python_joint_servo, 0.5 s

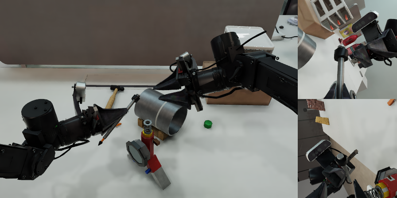R joints 16 113 102 -35 -58 43, 433 -28 236, 12 91 -39, 1 -40 -92, 31. L joints -15 99 45 56 45 -60, 399 68 201, 50 -86 1, -43 -25 87, 8. Camera -43 1 606, 77 0 -63, 0 -100 0
right.servo_j([0.285, 1.977, 1.784, -0.605, -1.012, 0.759])
right.gripper.move(0.031)
left.servo_j([-0.258, 1.733, 0.791, 0.972, 0.781, -1.039])
left.gripper.move(0.008)

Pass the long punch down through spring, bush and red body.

right.servo_j([0.365, 2.032, 1.803, -0.496, -0.962, 0.844])
right.gripper.move(0.033)
left.servo_j([-0.258, 1.733, 0.789, 0.974, 0.782, -1.039])
left.gripper.move(0.000)
